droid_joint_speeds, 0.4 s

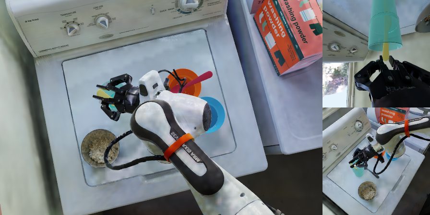R joints -21 23 42 -106 74 153 -108, 707 294 169, 44 76 -47, -86 51 1, 29. Camera 485 161 1155, 14 -3 -99, -22 -98 0

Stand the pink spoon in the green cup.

[-0.02, 0.00, 0.02, -0.01, 0.04, 0.02, -0.03, 0.54]
